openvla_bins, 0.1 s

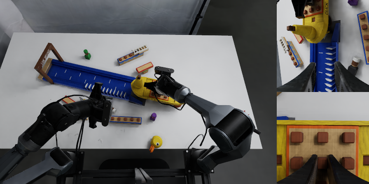R 110 -14 830, 5 6 100, 97 22 -7, 13. L -115 40 641, 45 -12 89, -19 95 23, 25. Camera 851, 2 -38 -92

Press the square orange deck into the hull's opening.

132 137 136 121 132 129 0 128 128 128 128 128 128 62
